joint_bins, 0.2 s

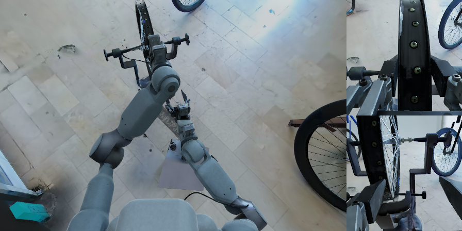R joints -51 70 -5 105 26 -15 24, 619 -38 458, 97 25 -7, 25 -97 -2, 70. L joints 0 -89 9 -78 -69 43 -79, 770 61 649, 89 23 -38, 25 -97 -2, 37. Camera 73 -27 1507, 38 0 -92, -1 -100 0

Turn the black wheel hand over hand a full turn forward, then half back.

137 146 116 113 119 128 135 175 104 127 129 162 116 128 139 83
